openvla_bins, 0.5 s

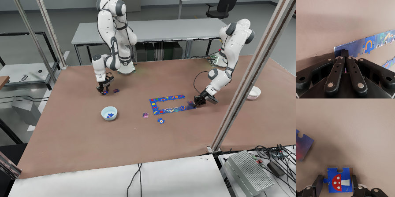R -389 -60 1499, 0 73 68, -54 57 -62, 53. L 376 59 1364, -56 66 50, -81 -34 -47, 0. Camera 987, 0 -73 -68

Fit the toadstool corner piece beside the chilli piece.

177 119 116 128 160 157 125 128 128 128 128 128 128 0
